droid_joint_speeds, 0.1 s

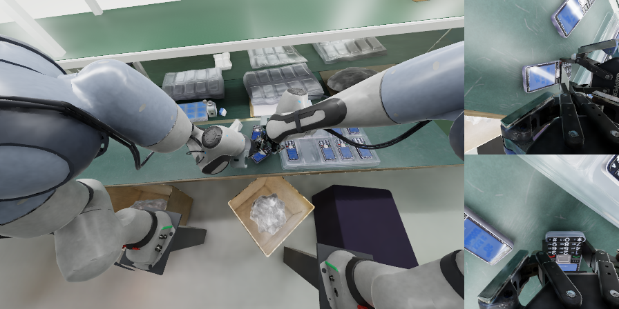R joints 5 32 26 -119 -2 145 -106, 470 -65 16, -15 15 -98, -69 -72 0, 50. L joints -43 18 0 -147 5 200 86, 418 -13 90, 41 -41 -82, 59 -56 58, 3. Camera 57 -7 714, 45 16 -88, 19 -98 -8

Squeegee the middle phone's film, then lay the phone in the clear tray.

[0.00, -0.01, 0.00, 0.00, 0.00, 0.00, 0.00, 0.90, -0.04, 0.27, 0.02, 0.09, -0.04, 0.18, 0.03, 1.00]
